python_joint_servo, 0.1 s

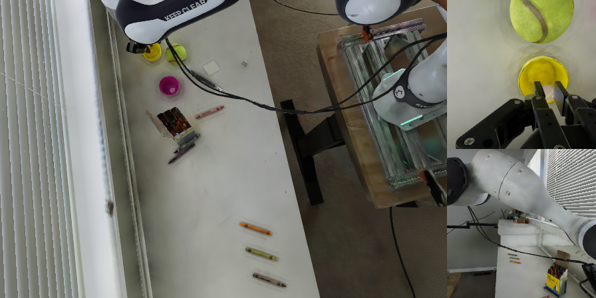R joints -29 53 5 -68 -4 121 7, 687 -328 54, 0 0 -100, 50 87 0, 18. Camera 578 153 800, -4 -17 -98, -97 25 0
arm.servo_j([-0.498, 0.919, 0.079, -1.178, -0.076, 2.112, 0.121])
arm.gripper.move(0.018)

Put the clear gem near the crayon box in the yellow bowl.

arm.servo_j([-0.497, 0.913, 0.079, -1.192, -0.077, 2.123, 0.124])
arm.gripper.move(0.000)
